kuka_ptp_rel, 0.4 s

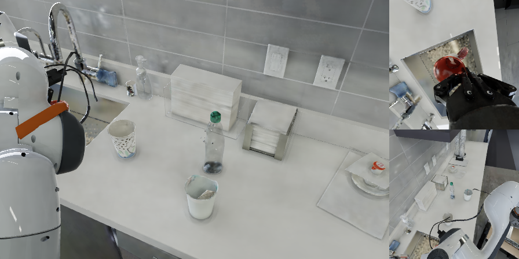R joints 44 45 32 -65 -28 106 -12, 358 671 296, 8 -1 -100, -99 6 -8, 7. Camera 91 -242 950, 56 50 -66, 67 -74 0

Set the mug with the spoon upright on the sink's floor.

PTP_REL {A1 -0.43, A2 1.82, A3 -0.87, A4 -3.87, A5 -1.05, A6 5.45, A7 1.41}
GRIP(0.1)
